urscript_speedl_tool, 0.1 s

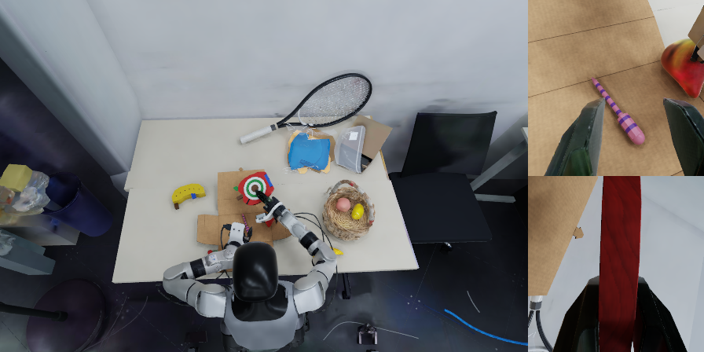R -32 1035 532, -70 -3 71, -27 -91 -30, 14. L -82 1102 412, 27 45 85, 96 -5 -28, 40. Camera 1174, -1 86 50, 100 1 0

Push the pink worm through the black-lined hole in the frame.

speedl(in_tool([0.000, 0.000, 0.000, 0.00, 0.00, 0.00]), a=5) # right
rq_move(255) # right
speedl(in_tool([-0.029, 0.015, 0.001, 0.24, -0.15, -0.11]), a=5) # left
rq_move(131) # left
